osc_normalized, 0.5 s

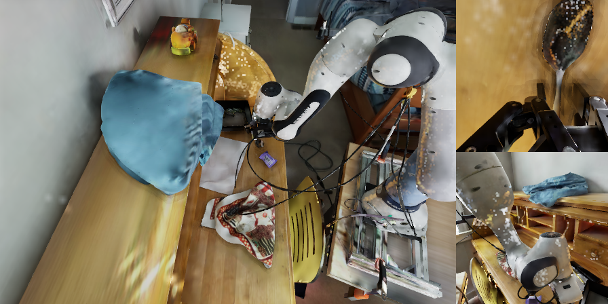R 553 -173 14, 11 -18 -98, 83 55 0, 30. Camera 407 527 887, 22 -52 -83, -92 -39 0

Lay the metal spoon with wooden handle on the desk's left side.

[0.000, 0.000, 0.001, 0.002, -0.008, 0.001, 1.00]
